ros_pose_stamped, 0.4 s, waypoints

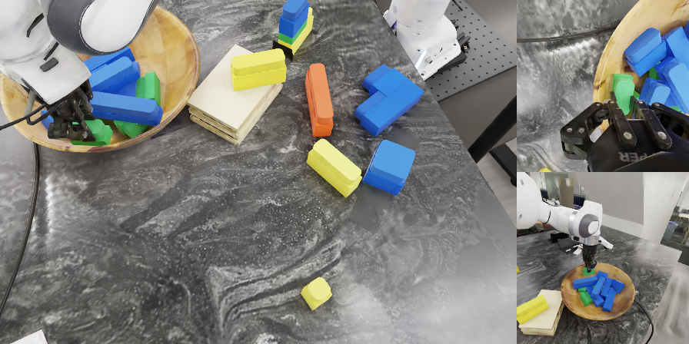R 705 21 87, -3 2 -100, -47 -89 -1, 25. Camera 631 489 685, -21 -40 -89, -89 46 0
pose: {position: {x: 0.7050, y: 0.0210, z: 0.0873}, orientation: {x: -0.971, y: 0.240, z: 0.018, w: 0.008}}
gripper: {position: 0.0251}

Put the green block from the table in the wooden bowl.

pose: {position: {x: 0.7059, y: 0.0205, z: 0.0782}, orientation: {x: -0.971, y: 0.239, z: 0.002, w: 0.000}}
gripper: {position: 0.0461}
